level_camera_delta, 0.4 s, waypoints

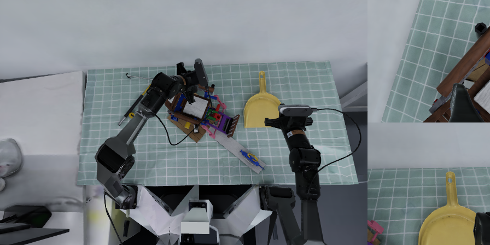R 292 761 287, 0 50 87, 100 0 0, 0. L -12 784 406, 36 81 46, 28 37 -88, 28. Camera 1062, -6 95 30, 100 6 0

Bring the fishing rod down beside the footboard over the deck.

R500500500 L391527562494466494501
